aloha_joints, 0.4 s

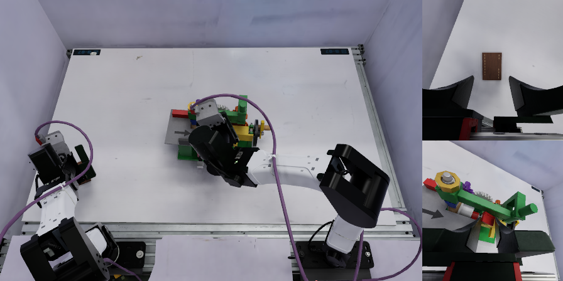R joints 61 99 60 9 57 3, 332 -8 169, 96 1 -29, 12 -93 36, 31. L joints 32 59 21 -7 5 5, 232 440 57, 64 29 -71, 42 -91 0, 81. Camera -155 3 955, 48 2 -88, 0 -100 -2
[0.557, 1.029, 0.375, -0.130, 0.093, 0.080, 0.97, 1.060, 1.721, 1.044, 0.161, 0.996, 0.052, 0.37]

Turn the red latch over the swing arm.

[0.557, 1.029, 0.375, -0.130, 0.093, 0.080, 0.98, 1.023, 1.619, 0.992, 0.066, 1.039, 0.449, 0.36]
